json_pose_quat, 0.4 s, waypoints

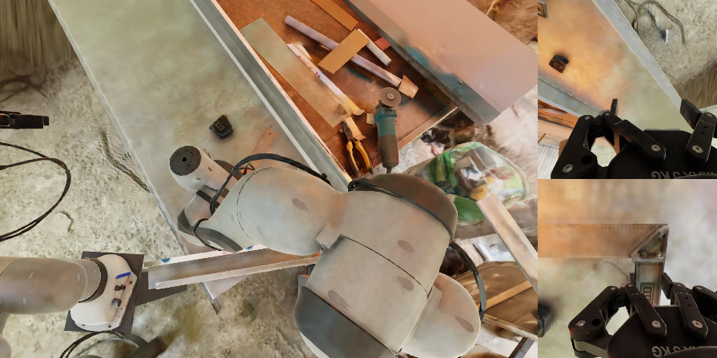R 265 42 71, 0 0 -100, -91 41 0, 40. L 352 419 380, 47 -1 -88, 4 100 1, 88. Camera 72 -140 955, 28 2 -96, 5 -100 0
{"right": {"position": [0.265, 0.042, 0.071], "rotation": [0.000, -0.545, 0.838, -0.001], "gripper": 0.040}, "left": {"position": [0.352, 0.419, 0.380], "rotation": [0.240, 0.019, 0.971, 0.002], "gripper": 0.088}}

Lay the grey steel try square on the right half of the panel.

{"right": {"position": [0.301, -0.053, 0.067], "rotation": [0.001, -0.734, 0.679, 0.000], "gripper": 0.001}}
